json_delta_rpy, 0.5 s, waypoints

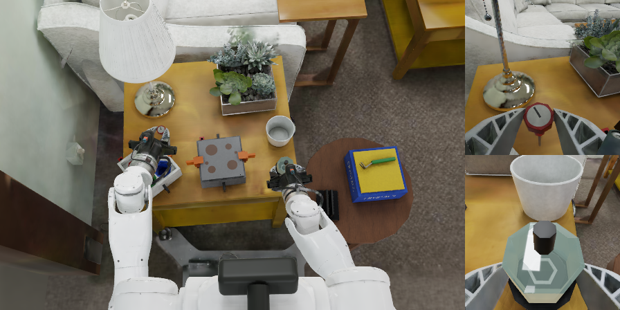R 454 -151 27, 76 7 -65, 9 -100 0, 64. L 555 250 160, 85 -18 -49, -19 -98 2, 29. Camera -11 26 1423, 35 0 -94, -4 -100 -1

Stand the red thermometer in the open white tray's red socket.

{"right": {"position": {"x": 1.7, "y": -0.5, "z": -12.9}, "rotation": {"roll": 0.0, "pitch": -0.3, "yaw": 0.1}, "grip": 0.49}, "left": {"position": {"x": -17.9, "y": 64.8, "z": 8.1}, "rotation": {"roll": 0.1, "pitch": -0.3, "yaw": 8.2}, "grip": 0.17}}
